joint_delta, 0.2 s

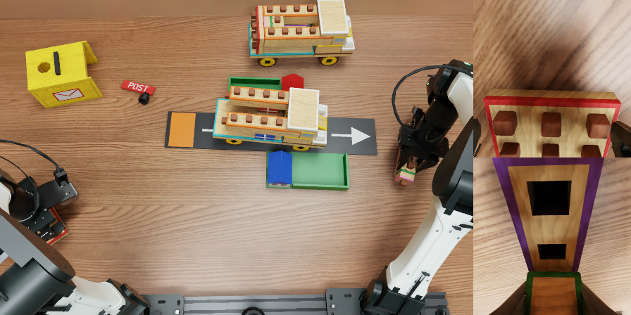R joints -20 129 96 -85 0 2, 294 -358 47, -42 16 -89, -37 -93 1, 31. L joints 46 100 57 -46 -1 99, 205 455 34, 2 2 -100, -81 -59 -2, 93. Camera 18 44 908, 34 -2 -94, -3 -100 1

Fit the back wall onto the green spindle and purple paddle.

R500500500500500500487 L500509501500500500501
